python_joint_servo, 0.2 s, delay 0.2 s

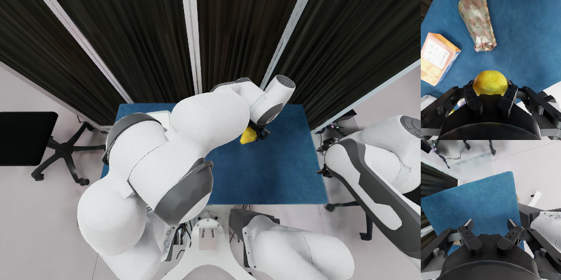R joints 0 -35 -32 -158 -21 126 41, 304 -429 238, 1 1 -100, -98 18 0, 85. L joints -36 29 -8 -100 3 118 -52, 445 -169 147, -16 12 -98, -61 -79 0, 68. Camera 118 15 875, 36 1 -93, 7 -100 1
right.servo_j([-0.003, -0.604, -0.550, -2.756, -0.365, 2.192, 0.717])
right.gripper.move(0.085)
left.servo_j([-0.628, 0.503, -0.136, -1.751, 0.050, 2.052, -0.905])
left.gripper.move(0.068)

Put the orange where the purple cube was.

left.servo_j([-0.619, 0.475, -0.136, -1.791, 0.043, 2.064, -0.908])
left.gripper.move(0.050)
